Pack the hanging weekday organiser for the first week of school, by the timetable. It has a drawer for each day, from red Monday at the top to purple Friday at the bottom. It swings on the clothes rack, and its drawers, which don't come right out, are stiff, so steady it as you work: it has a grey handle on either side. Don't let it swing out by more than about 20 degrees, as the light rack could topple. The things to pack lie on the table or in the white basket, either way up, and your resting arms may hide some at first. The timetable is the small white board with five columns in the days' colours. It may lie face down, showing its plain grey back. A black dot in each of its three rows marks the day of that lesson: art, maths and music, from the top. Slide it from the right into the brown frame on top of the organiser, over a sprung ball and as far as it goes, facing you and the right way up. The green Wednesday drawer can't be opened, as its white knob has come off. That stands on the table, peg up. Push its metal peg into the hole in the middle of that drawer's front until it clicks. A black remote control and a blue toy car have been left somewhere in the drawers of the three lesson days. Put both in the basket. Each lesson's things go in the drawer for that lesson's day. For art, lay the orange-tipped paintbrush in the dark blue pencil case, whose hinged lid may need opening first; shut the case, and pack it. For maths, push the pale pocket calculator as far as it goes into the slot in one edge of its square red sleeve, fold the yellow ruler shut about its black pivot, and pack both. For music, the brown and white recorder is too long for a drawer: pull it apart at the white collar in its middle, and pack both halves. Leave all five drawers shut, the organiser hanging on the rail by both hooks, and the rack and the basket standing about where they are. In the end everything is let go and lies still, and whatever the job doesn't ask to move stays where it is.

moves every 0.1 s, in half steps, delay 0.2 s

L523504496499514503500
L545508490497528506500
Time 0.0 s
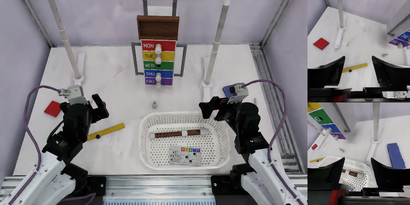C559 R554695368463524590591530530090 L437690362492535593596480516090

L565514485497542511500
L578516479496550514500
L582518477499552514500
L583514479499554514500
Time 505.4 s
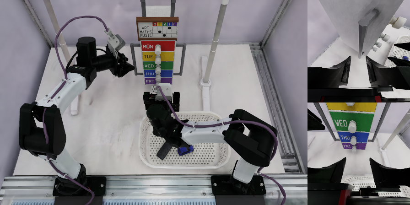C559 R506693377502511599600496498080 L474679405578530554557500418048

R510482489502502508500 L476500447498508501500
R510488489 L476506447496506500500
R508490490 L477504449497506499500
R507488491 L482502453497506499500
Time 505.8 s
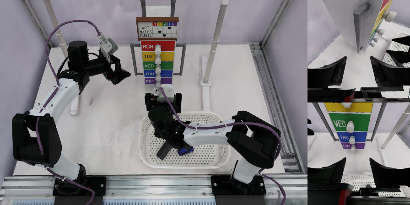C559 R507693375502510599600498498080 L468677399578530554557501418079

R507486491 L486502457497506499500
R507486491 L488504460497506499500
R507486491 L488504460497506499500
R507488491 L488504460498506501500
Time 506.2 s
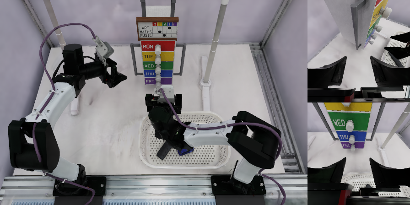C559 R508693375502510599600498498080 L465677395578531554557501418079

R508488493 L490504464
R508488493 L493502469500506500500
R506490494 L495504473497506499500
R505494497 L497506476497506499500
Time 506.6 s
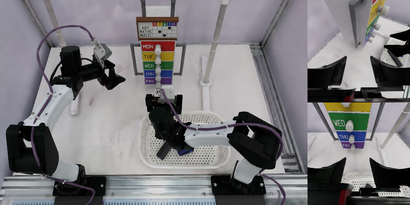C559 R508692374502510599600499498080 L464677393578531554557501418079

R503502498 L497506476
R502508499 L498506478
R500506500 L498504478
L499504479
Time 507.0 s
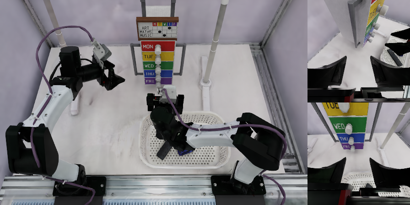C559 R509691374503509600600501497080 L464677392579531554556501417079

L499500487
L500500493
hold
hold
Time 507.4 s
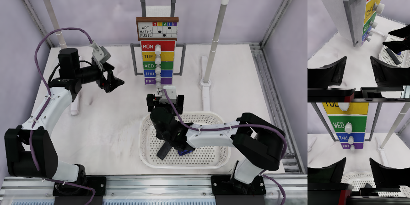C559 R509691374503510599600500497080 L464677390580531552555500416079

hold
hold
hold
hold
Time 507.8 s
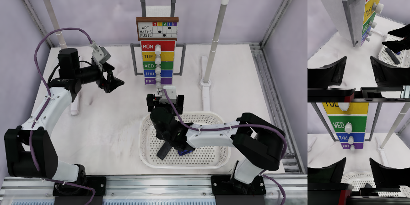C559 R509691374503510599600500497080 L464677389580531552554500416079

hold
hold
hold
hold
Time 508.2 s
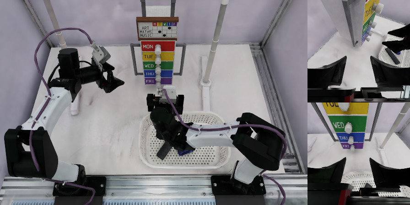C559 R509691374503510599600500497080 L464677389580531552554500416079

hold
hold
hold
hold
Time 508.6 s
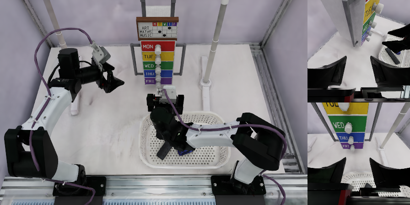C559 R509691374503510599600500497080 L464677389580531552554500416079

done
